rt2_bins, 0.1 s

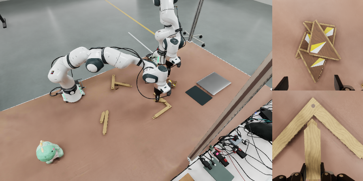R 481 72 87, 0 0 -100, 76 -65 0, 27. L 303 330 135, 0 0 -100, 77 -64 0, 80. Camera 1061 -512 1104, -56 36 -75, 53 85 1

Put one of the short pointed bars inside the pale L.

0 129 129 121 128 129 129 255 128 128 128 128 128 128 27
